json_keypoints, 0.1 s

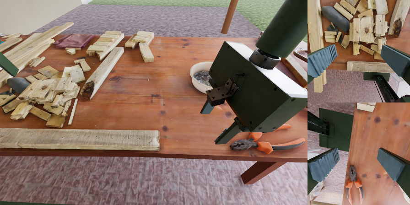R 339 -122 87, -3 19 -98, 98 19 0, 75. L 429 410 153, 25 2 -97, 8 -100 0, 86. Base. Head 2 45. Camera 139 4 351, 70 3 -71, 4 -100 0
{"right": {"points": [343.3, -145.0, 205.2, 292.7, -131.3, 87.3, 385.8, -113.7, 87.5]}, "left": {"points": [399.0, 408.3, 268.9, 433.1, 357.4, 152.9, 424.9, 463.1, 152.6]}, "base": [0.0, 0.0, 0.000], "head": [0.034, 0.787]}

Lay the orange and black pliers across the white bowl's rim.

{"right": {"points": [343.9, -191.6, 206.3, 294.5, -183.0, 87.5, 386.8, -163.5, 88.0]}, "left": {"points": [398.4, 408.3, 270.0, 432.9, 357.2, 154.2, 424.8, 462.9, 153.7]}, "head": [0.035, 0.785]}
